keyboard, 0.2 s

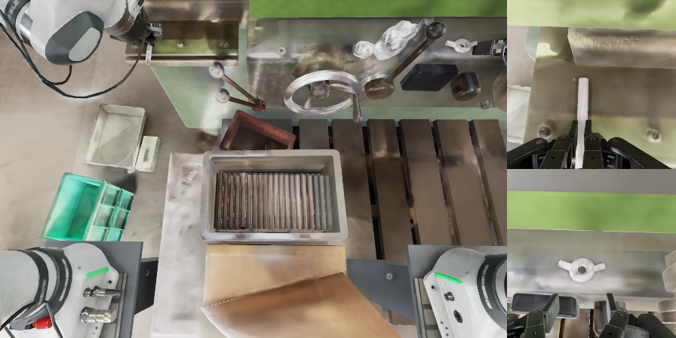R 547 540 452, 0 81 58, 100 -2 2, 57. L -294 592 535, -1 91 42, 100 0 3, 12. Camera 723, -2 96 29, 100 2 0

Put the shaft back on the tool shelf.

R> f1 x1 L> x12
